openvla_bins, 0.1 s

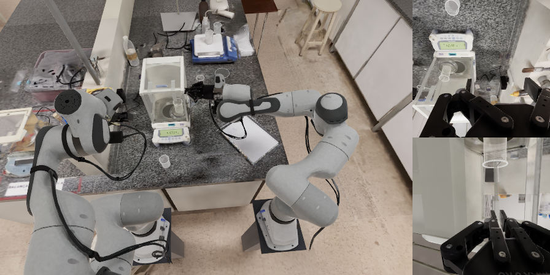R -108 -238 1129, -92 -12 37, -31 81 -50, 11. L -355 -67 892, -3 7 100, -100 7 -4, 87. Camera 1119, -2 -51 -86

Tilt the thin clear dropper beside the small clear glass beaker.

131 126 123 131 127 130 0 128 128 128 128 128 128 255
